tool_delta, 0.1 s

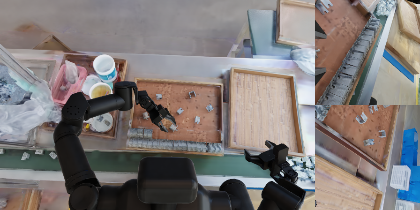R 447 1012 193, -31 56 77, 93 4 36, 107. L 63 1059 293, 62 65 -45, -76 33 -56, 44. Camera 1227, 0 93 36, 100 0 0

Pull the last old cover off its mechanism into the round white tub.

L534516493483504527501
